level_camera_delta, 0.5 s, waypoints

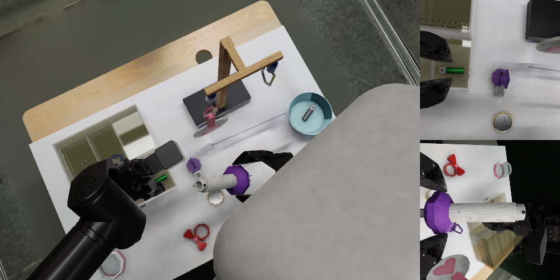R 60 852 63, -79 62 -1, -10 -11 99, 66. L -135 958 75, 18 98 11, 50 0 -87, 24. Camera 1023, 0 98 18, 100 0 0

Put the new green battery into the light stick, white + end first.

R500500500500500500459 L508543505487500521499
